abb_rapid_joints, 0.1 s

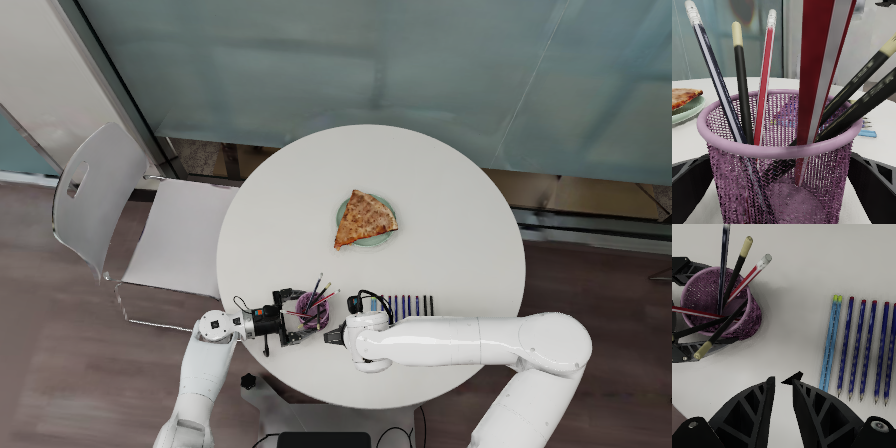R joints 2 -48 -14 -128 151 7 -72, 340 -39 173, 32 13 -94, 16 -98 -8, 17. L joints 78 -68 -74 -62 -17 -17 -70, 416 64 52, 23 -96 -16, -97 -24 0, 86. Camera 43 -29 1296, 46 2 -89, 1 -100 -2
T_ROB_R: MoveAbsJ [1.6,-48.4,-14.5,-128.5,150.6,7.0,-72.0], vmax, fine, tool0;
T_ROB_R: g_MoveTo 17.1;
T_ROB_L: MoveAbsJ [78.5,-67.8,-74.4,-62.5,-17.5,-17.3,-70.5], vmax, fine, tool0;
T_ROB_L: g_MoveTo 86.1;

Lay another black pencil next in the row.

T_ROB_R: MoveAbsJ [2.9,-52.0,-11.6,-125.0,155.8,8.9,-72.8], vmax, fine, tool0;
T_ROB_R: g_MoveTo 17.7;
T_ROB_L: g_MoveTo 45.5;
